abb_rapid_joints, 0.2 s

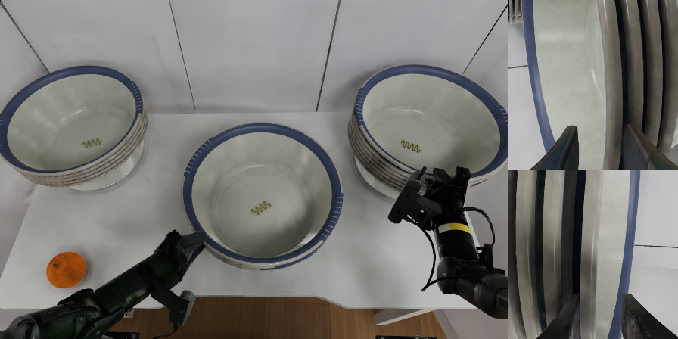R joints -13 79 -12 -1 -47 -88, 336 -368 218, 94 -21 -27, 26 -6 96, 20. L joints -44 62 -2 1 -33 90, 198 120 179, 68 -61 -41, -31 26 -91, 25. Camera -5 -2 804, 51 2 -86, 2 -100 -1
T_ROB_R: MoveAbsJ [-12.7,79.5,-12.1,-1.2,-47.1,-88.1], vmax, fine, tool0;
T_ROB_R: g_MoveTo 20.2;
T_ROB_L: MoveAbsJ [-44.5,62.0,-2.1,0.6,-32.5,90.3], vmax, fine, tool0;
T_ROB_L: g_MoveTo 25.5;

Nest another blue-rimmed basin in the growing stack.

T_ROB_R: g_MoveTo 18.8;
T_ROB_L: MoveAbsJ [-41.6,49.6,-3.1,-1.4,-19.3,92.4], vmax, fine, tool0;
T_ROB_L: g_MoveTo 30.3;
